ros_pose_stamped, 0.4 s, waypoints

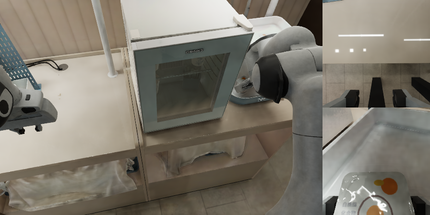R 672 -567 49, 52 23 -82, 38 -92 -1, 77. L 449 334 251, 0 0 -100, 0 -100 0, 39. Camera -3 0 833, 61 -13 -78, -20 -98 0
right_pose: {position: {x: 0.6715, y: -0.5673, z: 0.0494}, orientation: {x: -0.937, y: -0.186, z: -0.291, w: 0.063}}
right_gripper: {position: 0.0766}
left_pose: {position: {x: 0.4491, y: 0.3338, z: 0.2508}, orientation: {x: -1.000, y: -0.002, z: 0.000, w: 0.002}}
left_gripper: {position: 0.0390}

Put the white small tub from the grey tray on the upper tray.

right_pose: {position: {x: 0.6708, y: -0.5676, z: 0.0495}, orientation: {x: -0.937, y: -0.186, z: -0.289, w: 0.061}}
right_gripper: {position: 0.0718}
left_pose: {position: {x: 0.4494, y: 0.3336, z: 0.2510}, orientation: {x: -1.000, y: -0.010, z: 0.001, w: 0.004}}
left_gripper: {position: 0.0400}
